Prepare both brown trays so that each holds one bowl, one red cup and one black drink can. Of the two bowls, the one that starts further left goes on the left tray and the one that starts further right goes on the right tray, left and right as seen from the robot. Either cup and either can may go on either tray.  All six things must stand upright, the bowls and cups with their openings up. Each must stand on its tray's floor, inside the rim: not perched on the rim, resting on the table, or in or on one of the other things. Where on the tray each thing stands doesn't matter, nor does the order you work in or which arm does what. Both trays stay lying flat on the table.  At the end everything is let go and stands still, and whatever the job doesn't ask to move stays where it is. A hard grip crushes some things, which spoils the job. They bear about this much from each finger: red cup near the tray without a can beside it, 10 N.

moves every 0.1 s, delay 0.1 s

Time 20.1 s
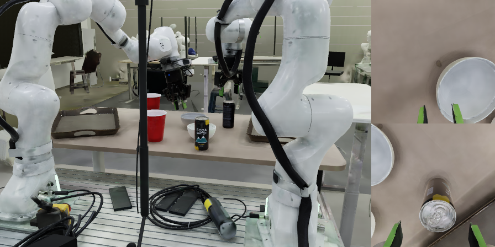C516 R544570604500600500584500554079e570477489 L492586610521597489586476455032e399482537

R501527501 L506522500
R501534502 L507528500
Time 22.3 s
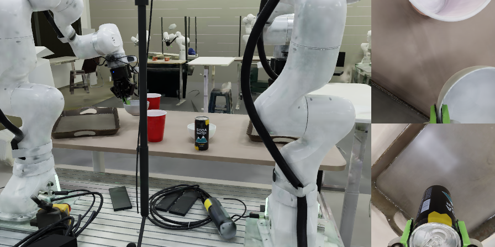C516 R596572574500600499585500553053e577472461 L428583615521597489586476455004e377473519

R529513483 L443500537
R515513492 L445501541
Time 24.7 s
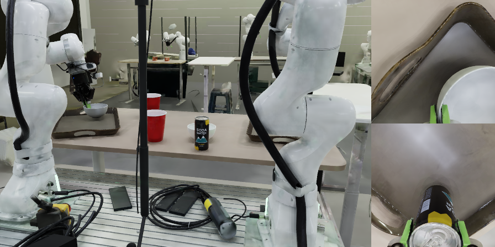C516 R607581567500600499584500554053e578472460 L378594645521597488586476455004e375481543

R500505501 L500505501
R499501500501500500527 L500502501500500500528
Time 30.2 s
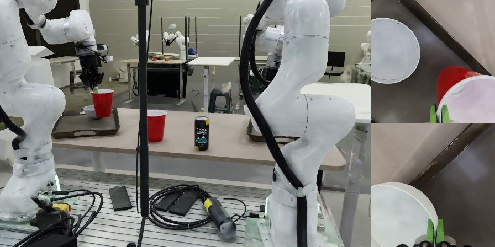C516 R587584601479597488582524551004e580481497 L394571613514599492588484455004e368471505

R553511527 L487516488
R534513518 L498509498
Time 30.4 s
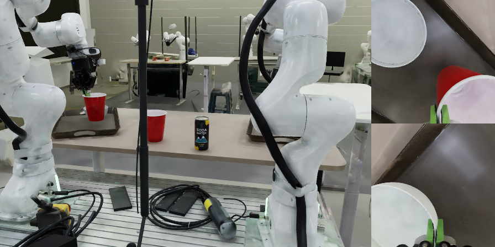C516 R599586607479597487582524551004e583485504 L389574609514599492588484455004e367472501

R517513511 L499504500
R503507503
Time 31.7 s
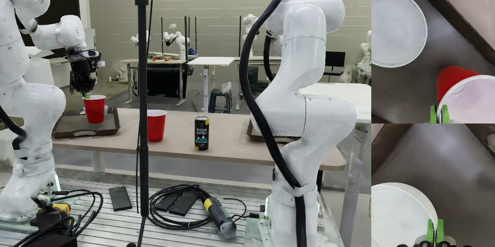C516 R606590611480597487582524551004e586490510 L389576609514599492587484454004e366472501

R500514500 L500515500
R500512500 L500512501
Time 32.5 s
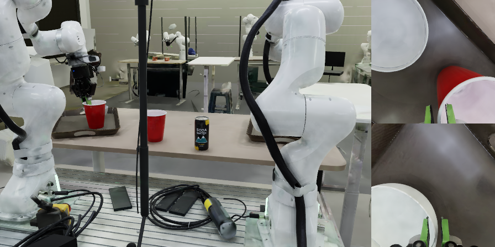C516 R606595611480597487582524552020e586491512 L389581609514599493587484454021e367472503

R502471501500500500507 L497478501500500500505
R500462500 L495472501
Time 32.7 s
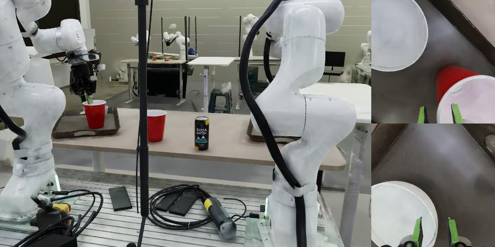C516 R606591612479597487582524552032e586491511 L389578609515599493587484454030e366472502

R480462493 L494475501
R462469487 L496484501
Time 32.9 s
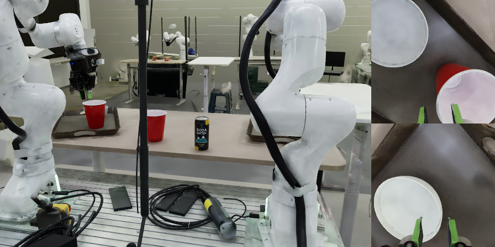C516 R605583612479597487582525552032e585489509 L388572609515599493587484454030e366472500

R443482481 L498495501
R440488479501500498500 L499498500
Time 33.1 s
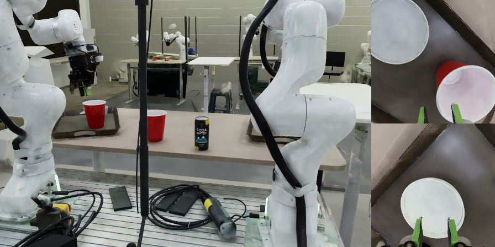C516 R596577609479597486582525552032e582485504 L388570609515599493587484454030e366472499

R440495478
R440497478502500498500
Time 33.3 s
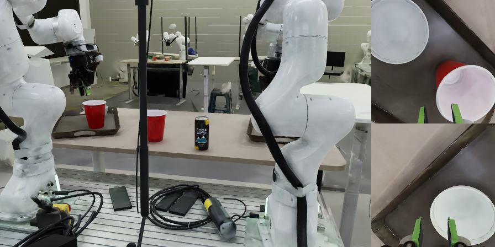C516 R583574605480597487582524552032e579481498 L388570609515599493587484454030e366472499

R440499479
R439499479502501497500
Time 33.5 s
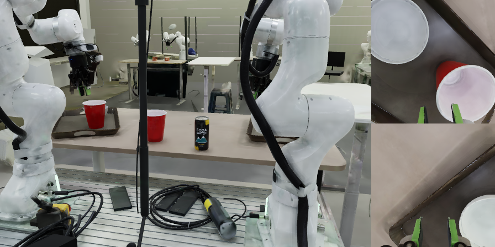C516 R570573600480597487582523553032e576478493 L387570609515599493587484454030e366472499

R439499479501501497500
R439499479502500497500
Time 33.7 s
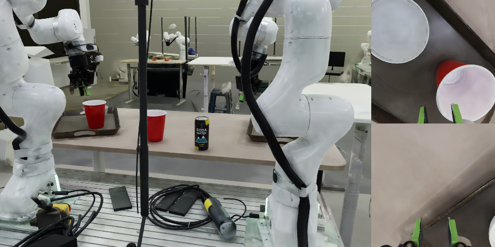C516 R557573596482598488582522553032e574477488 L387570609514599493587484454030e366472499

R440499480
R440499480502501498500
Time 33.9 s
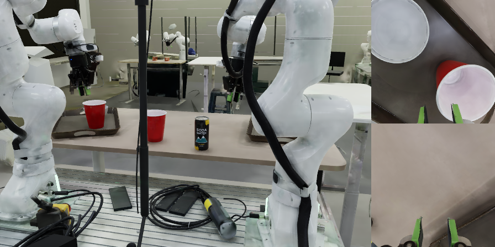C516 R547573593483598489582521553032e572476485 L387570609514599493587484454030e366472499

R439499480
R439498480502500498500
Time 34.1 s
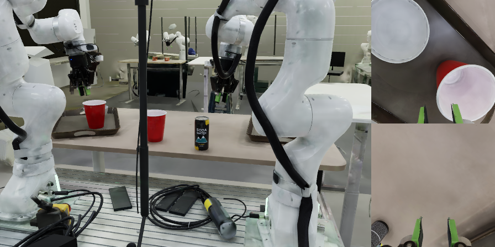C516 R531572587484598490583519553032e569475482 L387570609514599493587484454030e366472499

R440498480
R440498480
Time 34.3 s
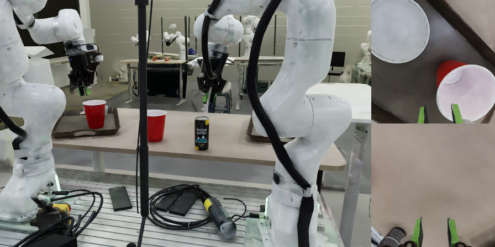C516 R518571583485598490583518553032e567474480 L387570609514599493587484454030e366472499

R439499480501501498500
R439499482
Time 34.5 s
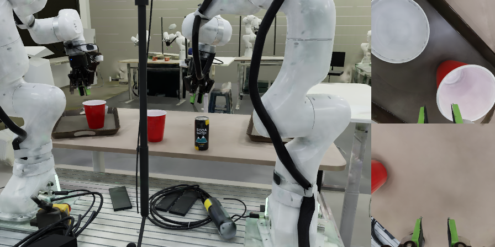C516 R505571578485598491583517553032e565475480 L387570609514599493587484454030e366472499

R441499484
R447499485
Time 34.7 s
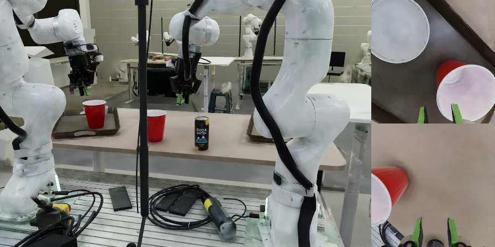C516 R492571574486599491583516553032e563475481 L387570609514599493587484454030e366472499

R464499490
R476500494
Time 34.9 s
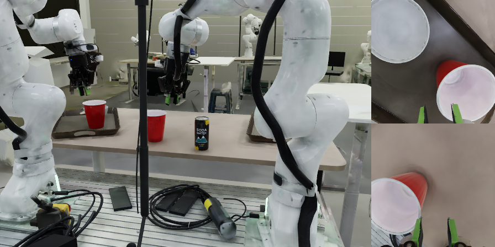C516 R482570571486599491583516553032e560476483 L387570609514599493587484454030e366472499

R492500500
R498500501
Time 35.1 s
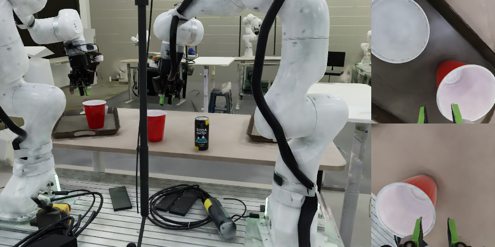C516 R478570570486599491583516553032e559476484 L387570609514599493587484454030e366472499

hold
hold
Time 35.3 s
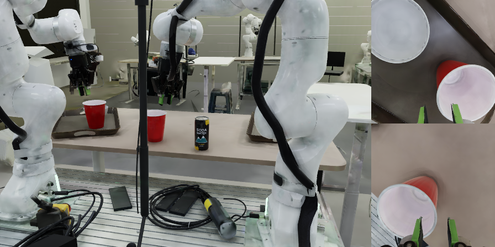C516 R477570570486599491583516553032e559477484 L387570609514599493587484454030e366472499

R500506497
R499512494
R497523492
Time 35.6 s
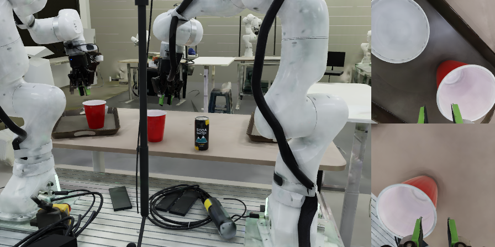C516 R478571569487599491583516553032e559477484 L387570609514599493587484454030e366472499

R496529493
R497524496
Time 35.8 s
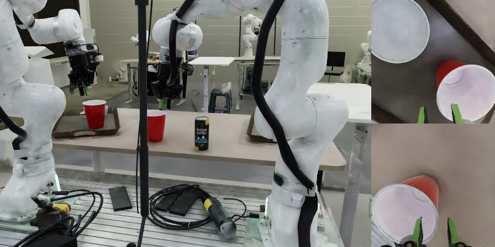C516 R477576568487599491583516553032e559477484 L387570609514599493587484454030e366472499

R498514499
R499504500501500500471 L505494497500500500540
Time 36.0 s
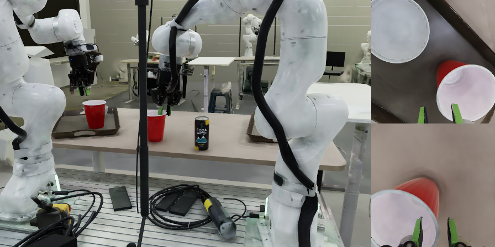C516 R476581567487599491583516553032e558477485 L387570609514599493587484454030e366472499

R499503500501500500471 L510489494500500500540
R499503500500500500475 L529486482500500500540
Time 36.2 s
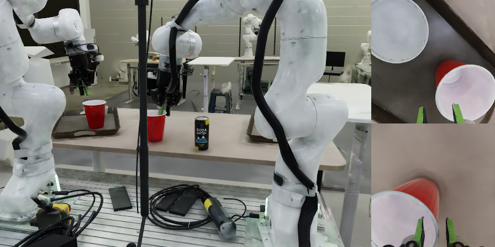C516 R476581567487599491583516553023e558477485 L388569609514599493587484454038e366472498

R499502500500500500485 L545488472500500500537
R500493500500500500494 L558495465501500501528
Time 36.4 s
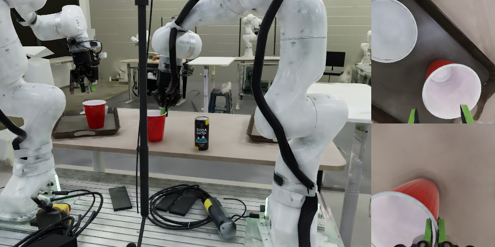C516 R476582567487599491583516553006e558477485 L395566605514599492587484454057e365472495

R500486500 L558499464501499502518
R515480501 L558503465502499502509
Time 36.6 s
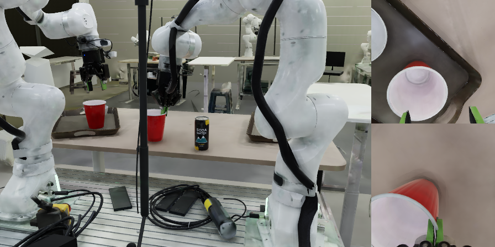C516 R476580567487599491583516553004e558477485 L407564598512599493587486454076e365473490

R529480502 L559503465
R550484504 L559503465502499502500
